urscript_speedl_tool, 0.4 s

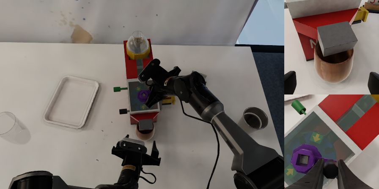R 46 637 402, -35 80 49, 63 -18 76, 16. L 3 761 246, 20 50 84, 97 0 -24, 92. Camera 854, 1 86 50, 100 -1 0

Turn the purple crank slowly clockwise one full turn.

speedl(in_tool([-0.018, -0.008, -0.009, 0.00, 0.00, 0.00]), a=5) # right
rq_move(228) # right
speedl(in_tool([0.000, 0.000, 0.000, 0.00, 0.00, 0.00]), a=5) # left
rq_move(19) # left
